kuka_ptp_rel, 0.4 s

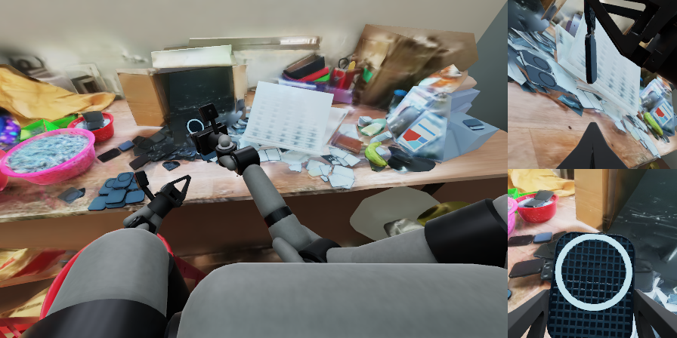R joints 4 -24 -35 -91 -19 28 -16, 600 246 195, 68 71 -18, 71 -70 -5, 60. L joints 32 -5 42 -133 35 51 -59, 458 271 124, 87 -48 8, -39 -61 69, 0. Torso joints 567. Base. Camera 64 61 572, 70 0 -72, 0 -100 0

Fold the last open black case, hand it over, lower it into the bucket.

R: PTP_REL {A1 -0.38, A2 0.41, A3 0.00, A4 0.05, A5 0.63, A6 -0.11, A7 0.00}
R: GRIP(18.7)
L: PTP_REL {A1 -0.26, A2 0.49, A3 -2.33, A4 1.67, A5 2.40, A6 -2.61, A7 1.63}
